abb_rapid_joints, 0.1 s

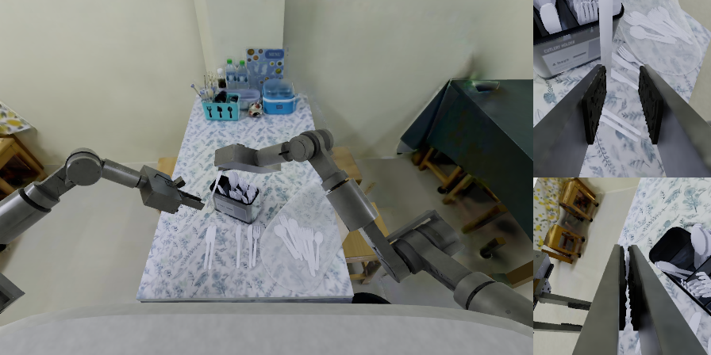R joints 149 -103 -120 -57 41 66 24, 601 138 295, 41 67 -62, 35 -74 -57, 2. L joints -116 -62 133 -106 -61 68 7, 516 215 219, 14 -66 -74, -81 -50 30, 23. Torso joints 359. Base. Head 0 49. Camera 61 2 868, 66 0 -76, 0 -100 0
T_ROB_R: MoveAbsJ [149.1,-102.7,-120.3,-57.5,41.1,66.0,23.9], vmax, fine, tool0;
T_ROB_R: g_MoveTo 1.8;
T_ROB_L: MoveAbsJ [-116.3,-61.9,133.2,-105.7,-61.4,67.5,6.7], vmax, fine, tool0;
T_ROB_L: g_MoveTo 23.3;
Set_torso [359.3];
Set_base [0.0,0.0,0.0];
Set_head [0.0,48.7];

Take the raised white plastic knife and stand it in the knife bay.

T_ROB_R: MoveAbsJ [154.2,-103.8,-124.0,-58.8,37.9,67.8,20.0], vmax, fine, tool0;
T_ROB_R: g_MoveTo 0.0;
T_ROB_L: MoveAbsJ [-116.4,-61.5,132.8,-105.9,-61.6,67.7,6.6], vmax, fine, tool0;
T_ROB_L: g_MoveTo 24.0;
Set_head [0.0,48.6];
